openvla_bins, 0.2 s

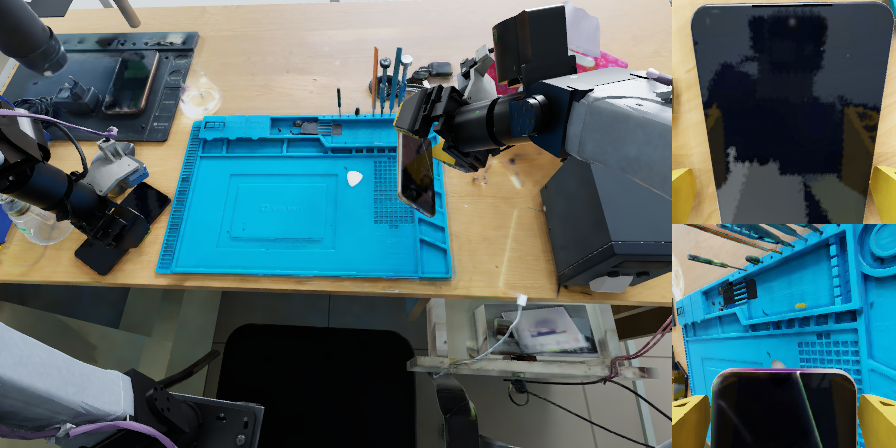R 124 -127 544, -52 -6 85, 77 38 51, 70. L -360 -5 621, 14 30 94, 84 47 -27, 86. Camera 552, -7 -41 -91

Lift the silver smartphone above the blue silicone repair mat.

120 129 128 127 111 135 78 129 122 115 130 129 125 247
